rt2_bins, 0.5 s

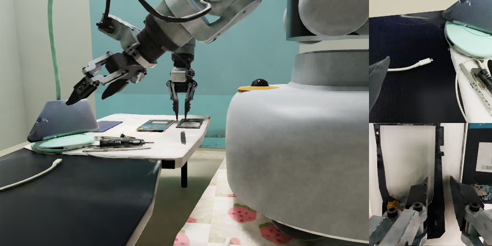R 314 -173 15, 0 18 -98, 100 2 0, 22. L 413 219 112, 79 -11 -61, -16 -99 -2, 92. Camera 159 710 169, 16 -97 -18, -99 -16 -1

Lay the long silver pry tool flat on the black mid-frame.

0 121 170 146 127 129 138 196 128 128 128 128 128 128 0
